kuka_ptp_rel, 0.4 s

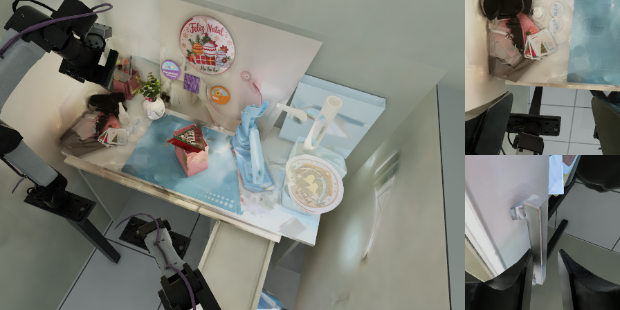R joints -129 142 86 -53 -21 -41, -167 -439 -96, 47 0 -88, -88 2 -47, 26. L joints -14 86 110 -86 -8 -13, 279 117 318, 49 2 -87, 2 -100 -1, 87. Camera -215 -409 958, 54 10 -84, 33 -94 9

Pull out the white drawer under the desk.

R: PTP_REL {A1 -0.57, A2 -0.82, A3 0.33, A4 -2.90, A5 0.16, A6 -0.81}
R: GRIP(22.2)
